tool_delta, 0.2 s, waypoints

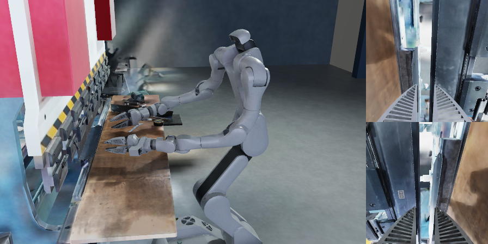R -426 746 2016, -81 11 -57, 11 99 3, 35. L -391 744 1680, -98 10 18, -10 -99 -1, 30. Base. Camera 838, 0 34 94, 100 0 0

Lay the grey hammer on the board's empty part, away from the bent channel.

R511497483494500493507 L520516488499503500502 B500500500
